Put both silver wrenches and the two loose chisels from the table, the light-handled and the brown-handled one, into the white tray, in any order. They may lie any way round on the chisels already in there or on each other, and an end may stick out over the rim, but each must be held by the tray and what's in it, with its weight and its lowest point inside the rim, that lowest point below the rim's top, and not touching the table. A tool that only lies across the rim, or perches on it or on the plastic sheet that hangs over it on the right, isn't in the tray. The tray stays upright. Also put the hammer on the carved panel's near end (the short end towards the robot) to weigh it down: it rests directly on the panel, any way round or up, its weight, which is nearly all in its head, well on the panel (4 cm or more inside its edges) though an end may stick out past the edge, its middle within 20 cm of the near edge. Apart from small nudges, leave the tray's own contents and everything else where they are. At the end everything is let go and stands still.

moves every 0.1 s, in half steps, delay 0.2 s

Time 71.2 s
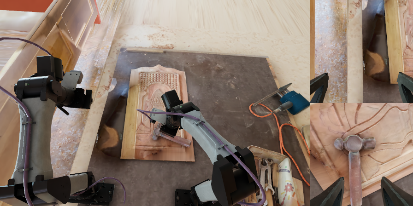C556 R521688343485595526536481591049 L433645348503588547600499494090

R507500488493500497500
R505498495
hold
hold
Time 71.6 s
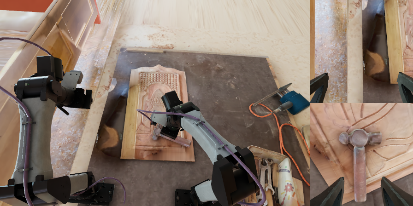C556 R522689340487597522536484592049 L433645348503588547600499494090

hold
hold
hold
hold
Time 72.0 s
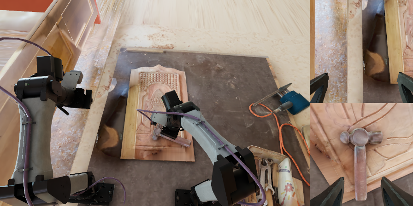C556 R523688340487597521536485592049 L433645348503588547600499494090

hold
hold
hold
hold
